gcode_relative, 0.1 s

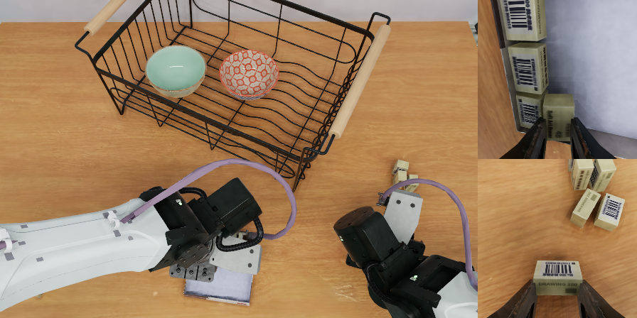R 243 -247 34, 64 -23 -73, -30 -95 4, 31. L 222 51 30, 27 -2 -96, -95 14 -27, 19. Camera 0 -9 721, 49 0 -87, 0 -100 0

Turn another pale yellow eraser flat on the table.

T1 G91 G1 X-0.6 Y-0.4 Z-3.4 A0.1 B0.1 C0.3 S24.2
T2 G91 G1 X0.0 Y0.0 Z0.0 A0.0 B0.0 C0.0 S12.0
